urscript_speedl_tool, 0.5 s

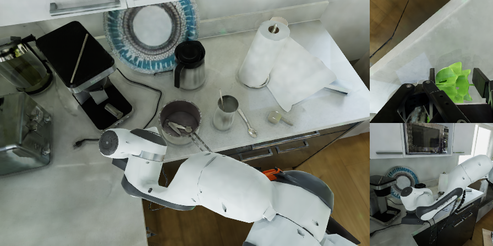R -124 892 359, 22 91 35, -87 3 49, 54. Camera 930, 0 89 46, 100 1 0

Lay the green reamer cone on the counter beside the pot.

speedl(in_tool([0.007, 0.000, 0.020, 0.00, 0.00, 0.00]), a=5)
rq_move(199)
